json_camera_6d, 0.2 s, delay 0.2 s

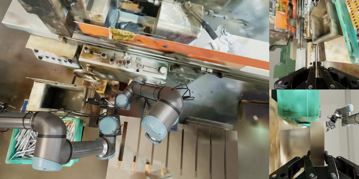R -353 80 1144, -99 -10 -1, 3 -26 -97, 43. L -774 97 965, 27 -63 73, -18 71 68, 9. Camera 1288, 7 -25 -97
{"right": {"position": [-0.353, 0.080, 1.144], "rotation": [-0.097, 0.961, -0.260, 0.033, -0.258, -0.965], "gripper": 0.043}, "left": {"position": [-0.774, 0.097, 0.965], "rotation": [0.946, 0.316, -0.077, -0.180, 0.707, 0.684], "gripper": 0.009}}

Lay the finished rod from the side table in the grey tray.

{"right": {"position": [-0.353, 0.082, 1.155], "rotation": [-0.097, 0.961, -0.259, 0.068, -0.254, -0.965], "gripper": 0.068}, "left": {"position": [-0.773, 0.097, 0.965], "rotation": [0.946, 0.316, -0.078, -0.180, 0.707, 0.684], "gripper": 0.000}}
